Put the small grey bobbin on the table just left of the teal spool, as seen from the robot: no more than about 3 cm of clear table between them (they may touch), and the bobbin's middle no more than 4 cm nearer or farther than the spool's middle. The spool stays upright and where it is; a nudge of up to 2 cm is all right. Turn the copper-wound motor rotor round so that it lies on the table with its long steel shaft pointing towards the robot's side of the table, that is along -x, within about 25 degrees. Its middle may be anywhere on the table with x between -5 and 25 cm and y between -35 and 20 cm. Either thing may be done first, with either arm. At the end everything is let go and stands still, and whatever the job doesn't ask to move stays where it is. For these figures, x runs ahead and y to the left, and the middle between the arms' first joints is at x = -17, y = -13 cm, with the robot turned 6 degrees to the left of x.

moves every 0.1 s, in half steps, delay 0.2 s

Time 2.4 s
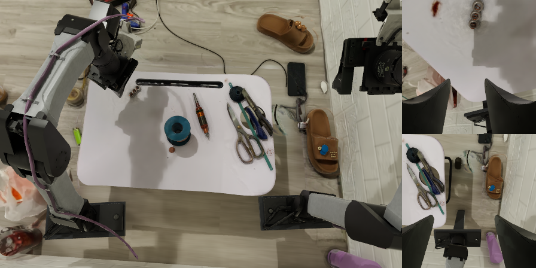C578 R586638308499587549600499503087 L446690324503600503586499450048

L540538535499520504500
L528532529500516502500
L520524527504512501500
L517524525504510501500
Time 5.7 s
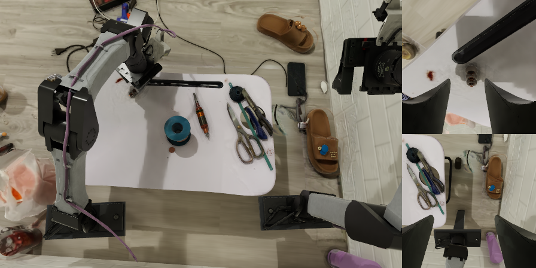C578 R586638308499587549600499503087 L455710335500600502572502431048

L493530477490500502500
L493524475490500502500
L491518477493500504500
L491516477493500504500
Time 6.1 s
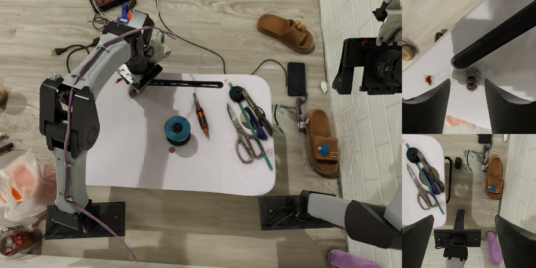C578 R586638308499587549600499503087 L455712335500600502572502431048

L491516477492500502500
L493514477492500502500
L494508483494500501500
L496502493
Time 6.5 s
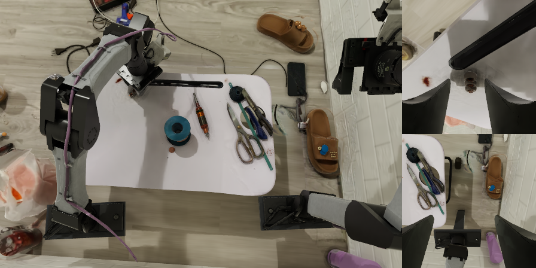C578 R586638308499587549600499503087 L455714333499600500572501431048

L497500496
L497500496
L497500496
L497500496
L497500496
L497500496
L497500496498500500460
L497500496498500500460
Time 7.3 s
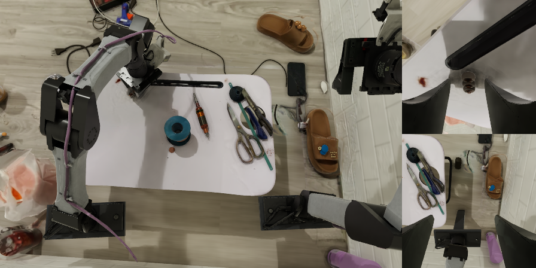C578 R586638308499587549600499503087 L454714333499600499572500431048

L500500498500500500470
L500500502500500500485
L498500500500500500485
L500500502500500500485
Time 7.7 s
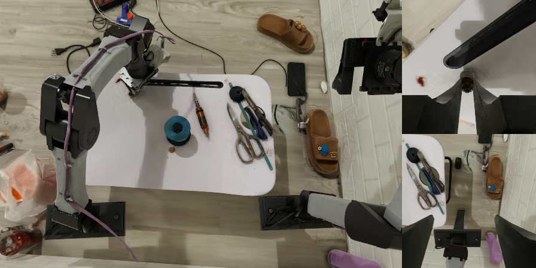C578 R586638308499587549600499503087 L454714332498600498572500431015

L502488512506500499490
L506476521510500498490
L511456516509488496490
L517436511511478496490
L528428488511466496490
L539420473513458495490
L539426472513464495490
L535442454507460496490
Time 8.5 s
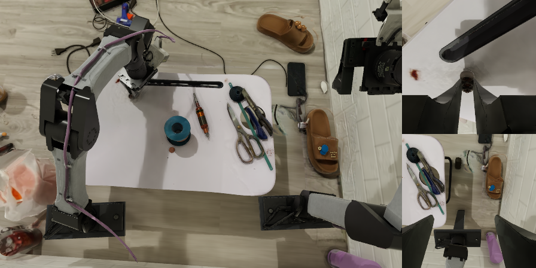C578 R586638308499587549600499503087 L455712329498600497578500437015

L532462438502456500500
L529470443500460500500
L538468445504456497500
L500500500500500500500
